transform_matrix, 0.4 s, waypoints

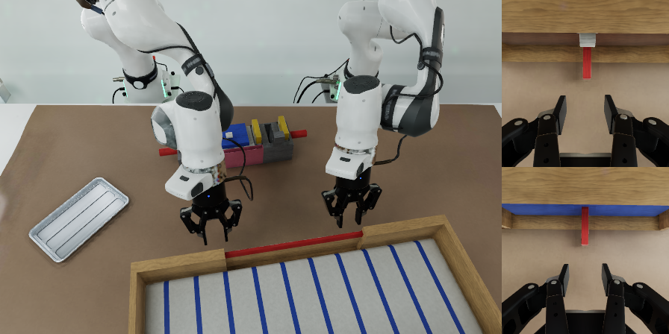R 692 -92 99, 38 7 -92, 17 -99 0, 46. L 650 231 99, 39 6 -92, 17 -99 0, 45. Camera 1060 -13 860, -60 1 -80, 1 100 0
right matrix: 0.908 0.170 0.384 0.692 0.156 -0.985 0.067 -0.092 0.389 -0.001 -0.921 0.099; gripper: 0.046
left matrix: 0.905 0.166 0.393 0.650 0.152 -0.986 0.065 0.231 0.398 0.001 -0.917 0.099; gripper: 0.045

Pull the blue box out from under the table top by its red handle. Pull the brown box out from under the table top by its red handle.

right matrix: 0.902 0.162 0.399 0.699 0.148 -0.987 0.065 -0.090 0.405 0.000 -0.914 0.100; gripper: 0.045
left matrix: 0.904 0.165 0.394 0.651 0.152 -0.986 0.066 0.231 0.400 0.000 -0.917 0.099
